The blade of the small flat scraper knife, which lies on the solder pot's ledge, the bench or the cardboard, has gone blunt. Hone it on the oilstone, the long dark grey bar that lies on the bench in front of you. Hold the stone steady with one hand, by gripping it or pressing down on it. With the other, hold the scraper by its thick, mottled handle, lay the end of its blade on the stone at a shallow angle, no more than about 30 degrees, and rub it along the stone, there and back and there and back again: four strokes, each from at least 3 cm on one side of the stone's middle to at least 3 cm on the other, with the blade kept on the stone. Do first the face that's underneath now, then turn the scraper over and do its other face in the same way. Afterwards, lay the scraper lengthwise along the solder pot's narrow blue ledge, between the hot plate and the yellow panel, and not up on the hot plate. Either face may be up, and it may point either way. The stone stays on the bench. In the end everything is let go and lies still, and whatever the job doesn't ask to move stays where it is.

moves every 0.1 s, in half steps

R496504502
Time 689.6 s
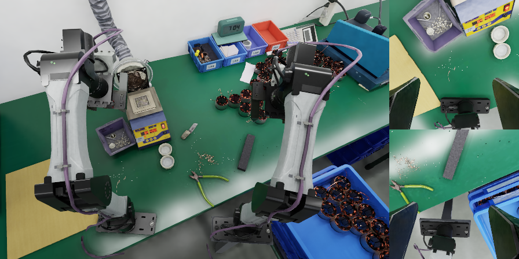C557 R566640352503589545600500493087 L445638360502588548600501495087

R492506505500502500500
R474524517497512501500
R452538530495520501500
R459532527497522501500
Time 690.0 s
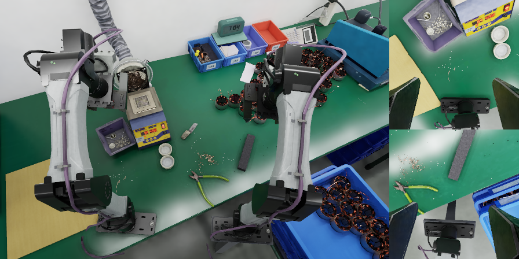C557 R560644354502591542600501493087 L445638360502588548600501495087

R463532531500528500488
R464536537503532499488
R453546544501532498493
R464536537501526498500
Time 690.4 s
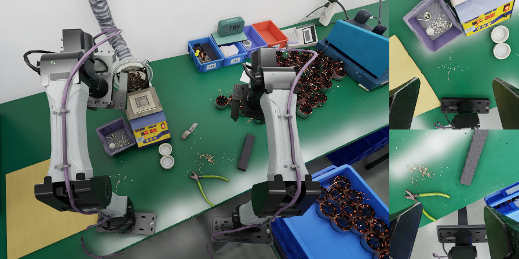C557 R552650358506591540599500485076 L445638360502588548600501495087

R465536540504528498491
R462538540507528497491
R448546544507528497494
R462536536507524497500
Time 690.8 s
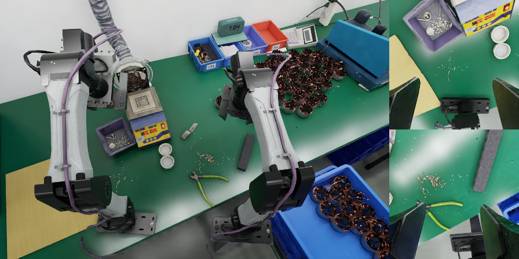C557 R544657363510591540597499477067 L445638360502588548600501495087

R466538538508526498491
R464538541511526497492
R450546545509526496495
R461538538507522497500
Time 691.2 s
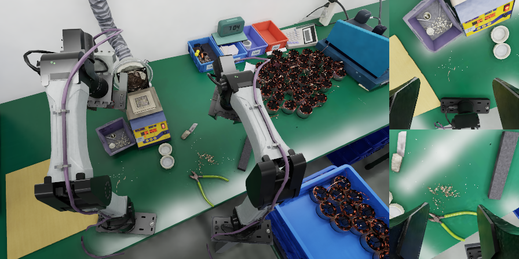C557 R536663368514590541595499470059 L445638360502588548600501495087

R463540539509524496491
R463540539511524497491
R451550543514524497495
R462540533509520496500
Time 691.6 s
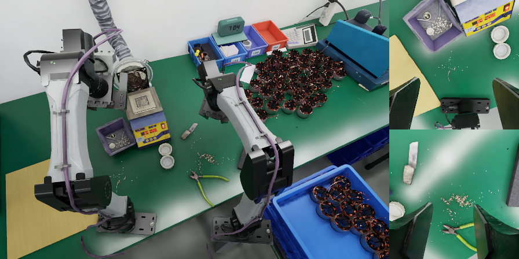C557 R528670373517589542593500464050 L445638360502588548600501495087

R463542534511522497491
R463542539515522498491
R451552543515524498495
R463542534511520497500
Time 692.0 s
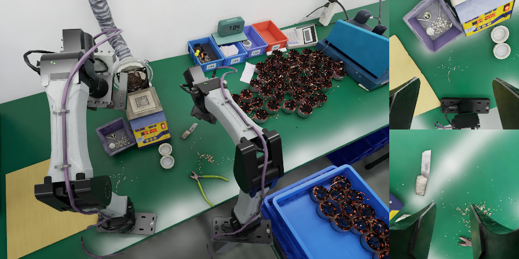C557 R521678378520587545591501458042 L445638360502588548600501495087

R465544535513520498500
R464544537517522499500
R453552540522522499500
R464546530515518498500
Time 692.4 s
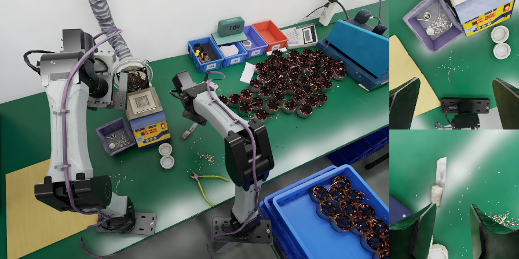C557 R513685382522585548588504453042 L445638360502588548600501495087

R468550527513516498500
R474544529513516498500
R472548528511514497500
R481540517507510497500
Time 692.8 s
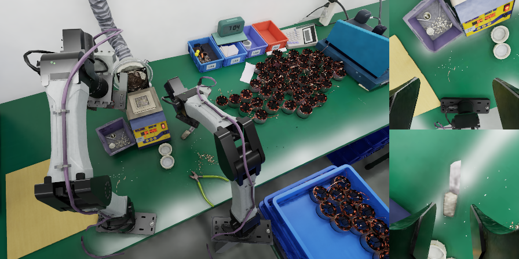C557 R508692385523583551586507449042 L445638360502588548600501495087

R487534513507508497500
R494528510507508497500
R492530509505508496500
R492534505503506495500
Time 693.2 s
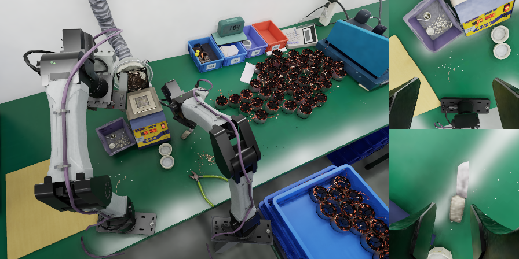C557 R505696387523582552585508449042 L445638360502588548600501495087

R496532502501506494500
R499526502501506494500
R502526501501506494500
R500526500503506495500
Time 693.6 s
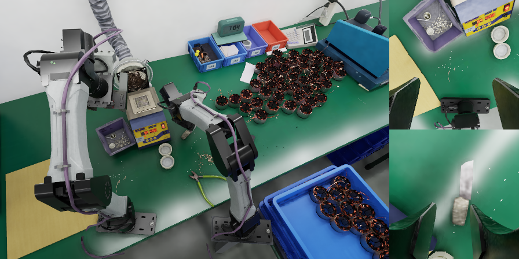C557 R504699387523582552585508448042 L445638360502588548600501495087

R501526498501506494500
R504522498501506494500
R505518499501506494500
R507512500501504494500
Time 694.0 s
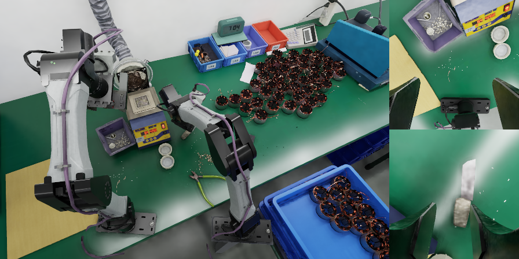C557 R503701387523582552585509448042 L445638360502588548600501495087

R507510500501504494500
R508510498501504494500
R508512498501504494500
R509512496500504493500
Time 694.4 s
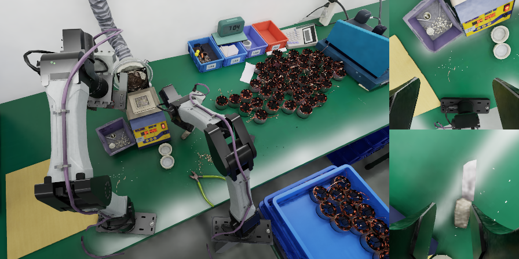C557 R503701387523582552585509448042 L445638360502588548600501495087

R508510498500504493500
R508508498500504493500
R508508498500504493500
R508508498500504493500
R508508498500504493500
R508508498500504493500
R507508497500504496500
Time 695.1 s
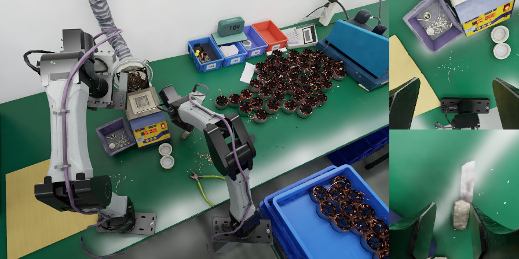C557 R503702387525582552585508448042 L445638360502588548600501495087

R505504496
R505500496
R505502496
R505502496
R503502495
R503502495
R503502495
R503502495
R503502495
R503502495
R502500497
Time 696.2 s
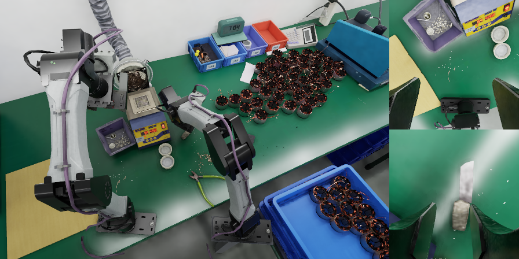C557 R504702387526581552584508447042 L445638360502588548600501495087

R504500498
R503506495497500498500
R502512492
R503516490496502495500
R503520488496502495500
R504522486496502495500
R505522484495502497500
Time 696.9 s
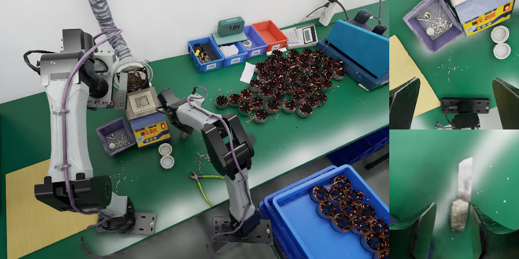C557 R503704386527581551584506446042 L445638360502588548600501495087

R504516489
R503516490495502497500
R502516489
R502516489
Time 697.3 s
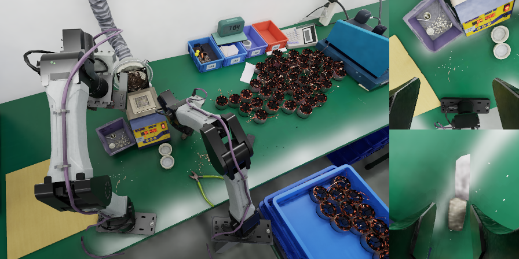C557 R503706385528582550584505446042 L445638360502588548600501495087

R503516488
R504518486496502495500
R504516489
R502514492
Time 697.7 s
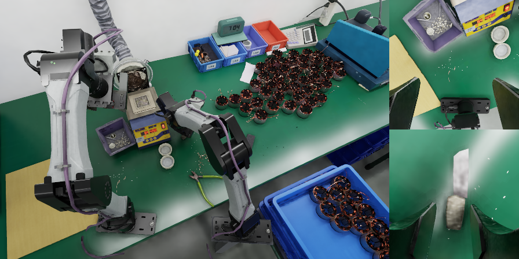C557 R503707384529582550584504445042 L445638360502588548600501495087

R505516491495502497500
R507518492495502497500
R507520492493500496500
R507518492493500496500
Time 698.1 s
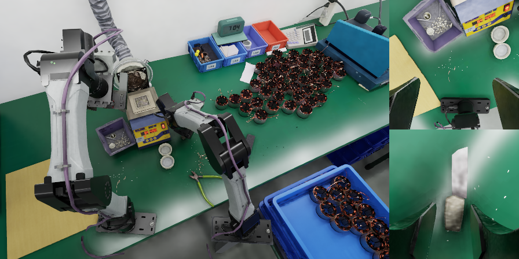C557 R503709383530582549583502445042 L445638360502588548600501495087

R507518492493500496500
R507516492495500497500
R506516494495500497500
R507520492493500496500
R508524491491500495500
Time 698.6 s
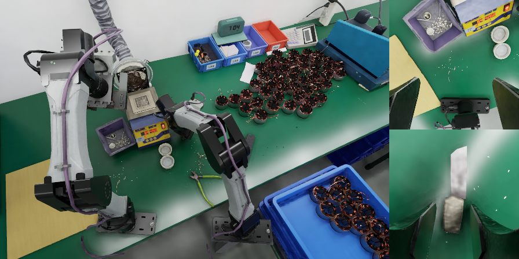C557 R503710383530582548584501445042 L445638360502588548600501495087

R500500500500500500500
hold
hold
hold
R501502498500500500460
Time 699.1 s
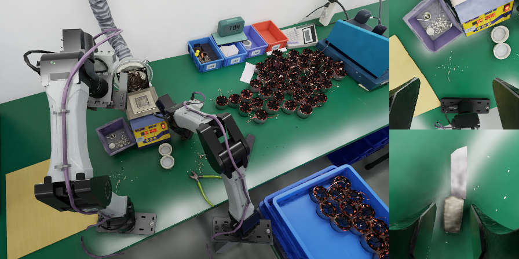C557 R503710383530582548584501445033 L445638360502588548600501495087

R501502498500500500460
R501502498500500500476
R500502500500500500477
R500502500500500500477
R498482503503500502490
R496460507508500507490
R494432510514500511490
R490402513521500515490
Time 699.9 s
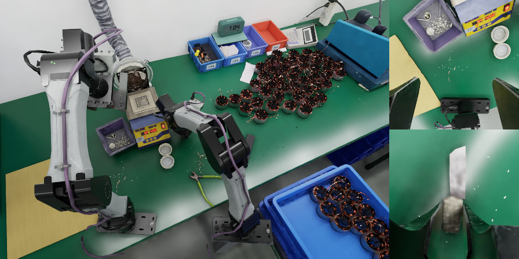C557 R503708383530582549584503445024 L445638360502588548600501495087

R490400513521500515490
R500408507514494511490 L513506498500498496500
R513426498506490506490 L527512497499496490500
R530440488496474500490 L552520494499492478500
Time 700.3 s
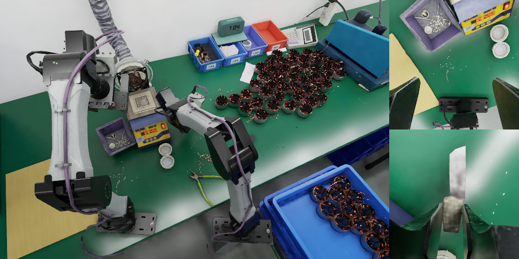C557 R503698385525579555584510447024 L447640360503589546600499496087

R543442479487460495490 L575522491502488469500
R555446474484452493490 L591520489506484462500
R556450473482450494490 L598516491508484458500
R542460469482454494490 L585508497509484461500
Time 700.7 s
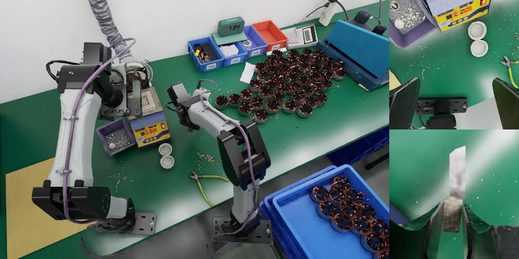C557 R511693383520582554592503461024 L458646358512589544599486501087

R538466467482454494490 L586508500508484463500
R539468465483454497490 L591512500508484463500
R548466463483454497490 L599516498506486462500
R552462463483456497490 L600514497508486463490
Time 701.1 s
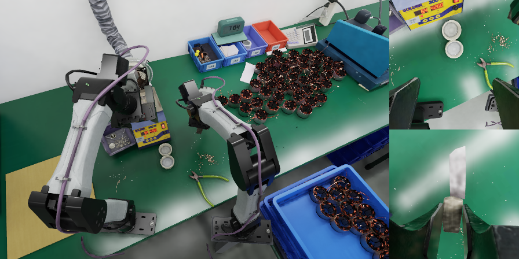C557 R519691380514585550597497476024 L470652356521587545596473507086

R549462464485456498490 L599512501508484463490
R549466461485456498490 L599512501508484463494
R533472464487462499490 L574502505507486469500
R532472466488464500490 L573502506508484470487
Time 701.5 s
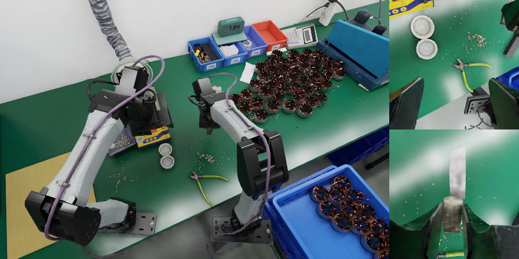C557 R527688377511588546599493491024 L483657355529584546592462511076

R535472465488462500490 L579504505508484470487
R546470462487460499490 L590512498507486469492
R536472468490468501490 L567502505508486475500
R534472467490466501490 L564500510508484475487
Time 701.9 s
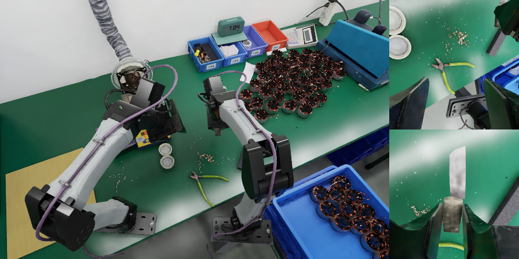C557 R534686374508590543599490503024 L495662353537581546587452514063

R533474464490464501490 L570502511509482473487
R542472460487462502490 L584510503508484470492
R532474466492468502490 L566502507508484475500
R530474465491466504490 L565498513509482473487
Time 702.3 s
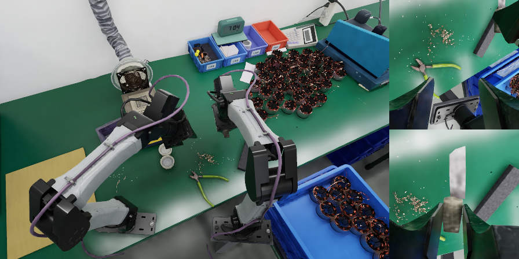C557 R541685371506592539598488515024 L505667351542578547581445518051

R531474463489464503490 L572498515510482471487
R541474462487462502490 L585510509508482470492
R529474466492468502490 L568504510507484476500
R528472468493464503490 L568506515506482474486
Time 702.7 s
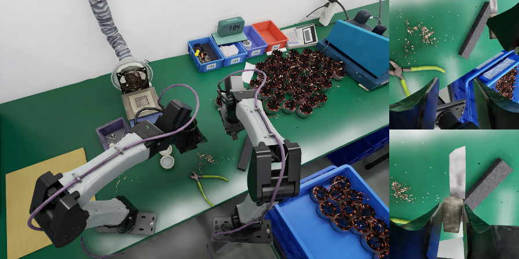C557 R548685368504594533596486526024 L516671349547573550575437521038

R528470468492462505490 L574510516507482472486
R539470465491460504490 L585520509506482471492
R527470470492468505490 L569510513505486475500
R525470473495464504490 L570504516506484471486
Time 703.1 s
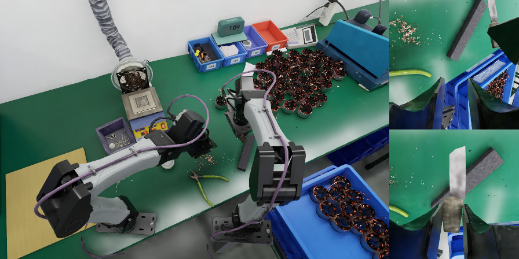C557 R555685364503596527591487538024 L526676348551569551569431524025

R527468474495462504490 L574504516508482467486
R537466473495458504490 L589516506507482465491
R525464478497466505490 L569510509506484471500
R524466479497464505490 L569504513507484469486
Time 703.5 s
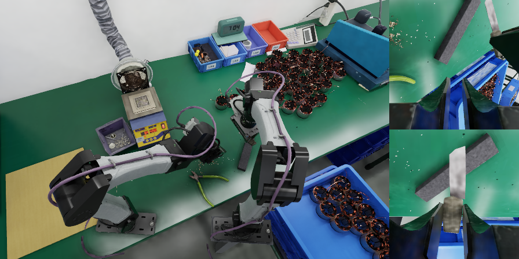C557 R562685361501598522585487551024 L536683347555564554561425527010

R524468479497462505490 L572500515506482466486
R535472477495462504490 L585514506505484464500
R523472481499470506490 L564510506505486473500
R520478482500474507490 L561508506505486475500
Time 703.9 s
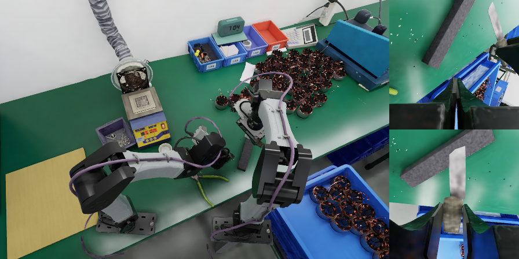C557 R568685358501598518578488561024 L546689346558559556553421530000

R518484485502478508490 L559500510507488476500
R520488482501482510490 L561508506506490478500
R510488483501484510490 L547500507506492482500
R503496483501486510490 L539492509507492484500
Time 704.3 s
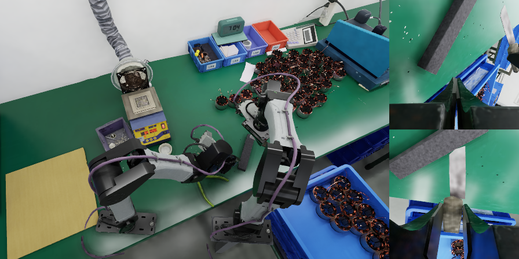C557 R573685358501598517575488565024 L552695345559557557549419531000

R497502482500488512490 L536486510507492484500
R499504483502490513490 L535494507505494487500
R500502488505492512490 L534496506504494489500
R497498493506492510490 L531492507504494489500
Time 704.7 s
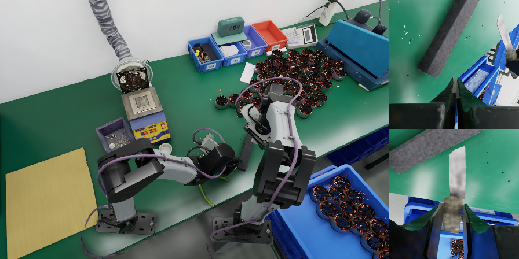C557 R575687355500599514575491566024 L554698344559557558548418531000

R494498499508492510490 L531486507505494487500
R493500503508492510490 L528484507505496487500
R495502504510494511490 L528486507505496487500
R497500505511494509490 L525486508504496489500
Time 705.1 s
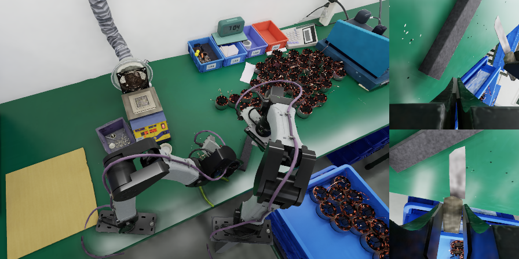C557 R576690354500599513574491567024 L555700344559556558547418531000

R494496506511494509490 L524486507506496490500
R490492508511494509490 L522482506506496490500
R490488508511494509490 L521478508504496489500
R489486507510494511490 L518478509503496490500
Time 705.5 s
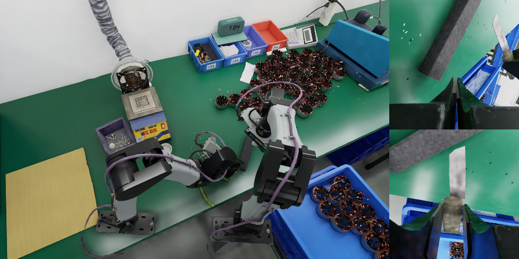C557 R576690354500599513574491567024 L556700344559555559547417530000

R490486506508494510490 L516480507503496490500
R488486505508494510490 L516480507503496490500
R490486506508494510490 L516480507503496490500
R490486506510494511490 L516480507505496491500
R489486507510494511490 L516480507505496491500
R490486506510496511490 L515482506504498493500
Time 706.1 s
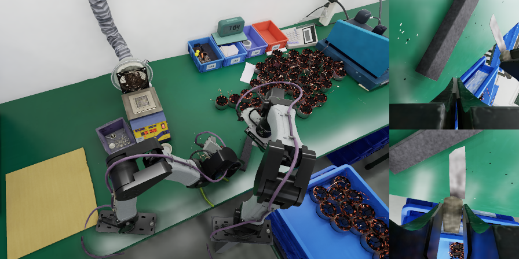C557 R576690354500599514574491567024 L556700344559554560546416530000

R490486506508496510490 L513486505501498494500
R490486506508496510490 L513486505501498494500
R490486506508496510490 L513486505501498494500
R490486506508496510490 L513486505503498495500
R489486507509496508490 L513486505503498495500
R491486507509496508490 L513486505503498495500
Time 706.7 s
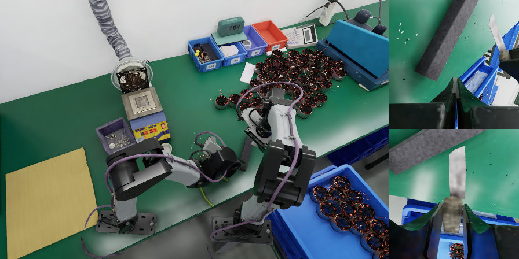C557 R576691354499599514574492567024 L556700344559554560545416530000

R491486507509496508490 L513486505503498495500
R491486507509494508490 L513486505503498495500
R491486507509496505490 L511488504
R492486505509496505490 L507490504
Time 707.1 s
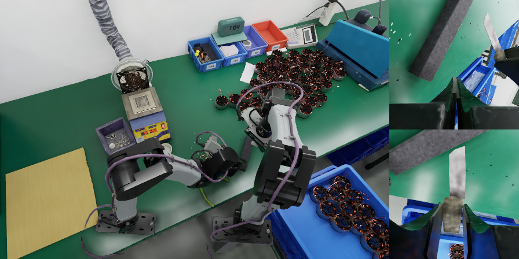C557 R576691354498599514574492567024 L558698344560552561544415530000

R492486505509496505490 L503496502
R492486505509496505490 L502498501
R492486505508496507490
R491486504508496507490
R491486504508496507490
R492488509508496507490 L502500501
R491490515506494506490 L502504501
R492492521506494506490 L500506500
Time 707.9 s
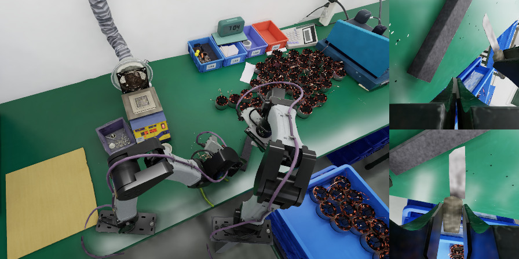C557 R576691354498599514574492567024 L558699345560552561543415530000

R491496527506492506490 L501506498499500502500
R491498532503492507490 L501504498
R491498534503492507490 L499506497
R490494533506492506490 L498508499
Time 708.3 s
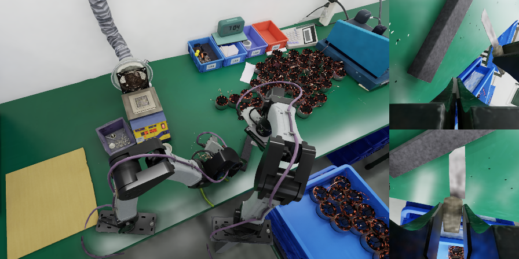C557 R576692356497599513574493567024 L558699344560552561544415530000

R491494532506492506490 L497512498498502503500
R491496532505492508490 L497512498
R491500534503494507490 L497514498498502503500
R492498530503494507490 L497512498
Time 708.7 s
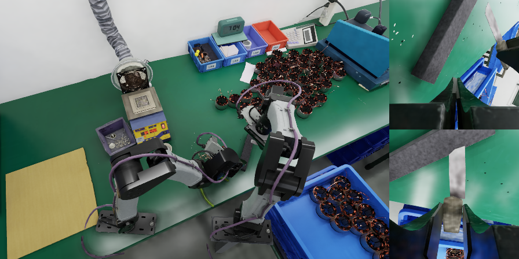C557 R577693358497599512573494568024 L558700344559553561544416530000

R491498527503494507490 L498514496
R491500527503494507490 L498514496498502503500
R491502527503494507490 L498516496
R491506527502494508490 L496518495497502505500
